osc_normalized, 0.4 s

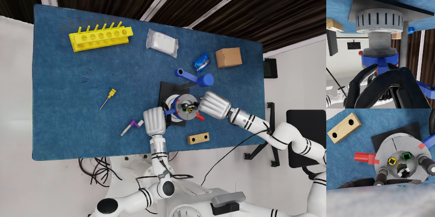R 410 -24 188, -9 -12 -99, 40 90 -14, 18, tips -10 99 115, -28 114 144, -26 72 85, -38 80 64, -56 81 57. L 385 92 117, 32 -92 -22, 94 33 1, 17, tips 20 99 105, 48 122 136, 41 79 83, 54 82 67, 68 86 54. Camera 345 507 967, 6 -42 -91, -1 -91 42

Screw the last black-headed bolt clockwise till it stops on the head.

[-0.002, 0.005, -0.004, 0.004, -0.001, -0.435, 1.00, 0.000, 0.000, 0.000, 0.000, 0.000, 0.000, 0.000, 0.000, 0.000, 0.000, 0.000, 0.000, 0.000, 0.000, 0.000, 0.000, 0.000, 0.000, 0.000, 0.000, 0.000, 1.00, 0.000, 0.000, 0.000, 0.000, 0.000, 0.000, 0.000, 0.000, 0.000, 0.000, 0.000, 0.000, 0.000, 0.000, 0.000]
